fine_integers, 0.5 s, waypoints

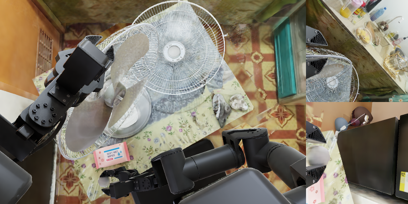R 156 288 85, 15 78 -61, 98 -18 0, 44. L 458 93 553, 61 -51 -61, -79 -49 -38, 26. Camera 231 61 1047, 15 -6 -99, -35 -94 0
15559,28773,8542,-18517,-15407,-9081,4427,45761,9302,55286,22703,-15457,13428,2607

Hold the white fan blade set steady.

14233,31840,2753,-18681,-15679,-8756,0,45762,9298,55285,22696,-15475,13408,0
